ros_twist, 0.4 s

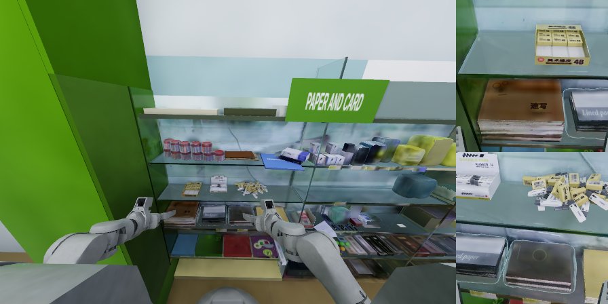R 300 -139 113, 81 12 -57, 14 -99 0, 119. L 298 363 124, 82 0 -57, 0 -100 0, 119. Base. Camera -231 25 675, 94 -1 -35, -1 -100 2

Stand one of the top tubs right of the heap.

right_twist: {linear: {x: 0.000, y: 0.000, z: 0.000}, angular: {x: 0.00, y: 0.00, z: 0.00}}
right_gripper: {position: 0.119}
left_twist: {linear: {x: 0.000, y: 0.000, z: 0.000}, angular: {x: 0.00, y: 0.00, z: 0.00}}
left_gripper: {position: 0.119}
cmd_vel: {linear: {x: 0.051, y: -0.004}, angular: {z: -0.004}}
